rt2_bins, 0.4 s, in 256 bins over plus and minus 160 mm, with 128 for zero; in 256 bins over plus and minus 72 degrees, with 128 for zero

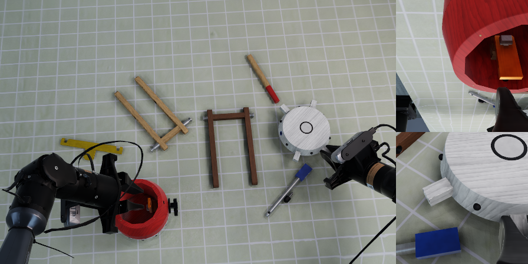R 349 -259 41, 60 47 -65, 60 -80 -2, 11. L 236 152 135, 2 -58 -82, 100 3 0, 24. Camera -5 42 1074, 37 -2 -93, -4 -100 0

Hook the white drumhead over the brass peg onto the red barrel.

0 129 128 128 128 128 128 255 128 128 128 128 128 128 192
